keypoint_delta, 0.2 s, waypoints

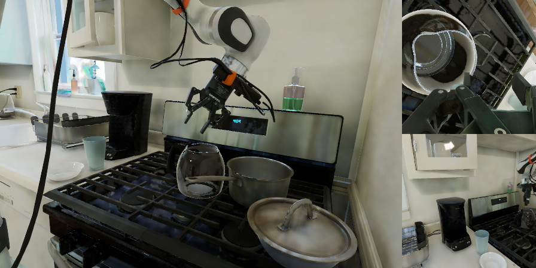R -14 119 662, -52 85 -7, -84 -52 -16, 55. Camera 389, 1 21 98, 100 -4 0

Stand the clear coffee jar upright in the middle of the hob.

R515471503533518498476486492
